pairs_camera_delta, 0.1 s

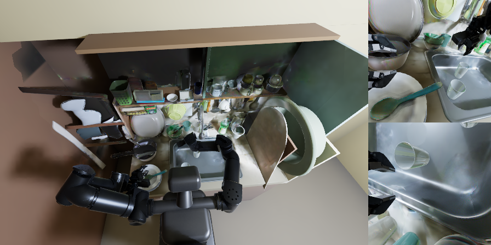R 88 184 1330, 22 31 93, -40 -84 37, 45. L -290 353 1071, 35 -24 91, 11 97 22, 35. Camera 1343, -1 -63 -78

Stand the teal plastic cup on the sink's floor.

R: position x=-25 y=-55 z=+0 rotation rx=+4.1 ry=-2.3 rz=+3.9 grip=+7 | L: position x=+0 y=+0 z=+0 rotation rx=+0.0 ry=+0.1 rz=+0.0 grip=-1
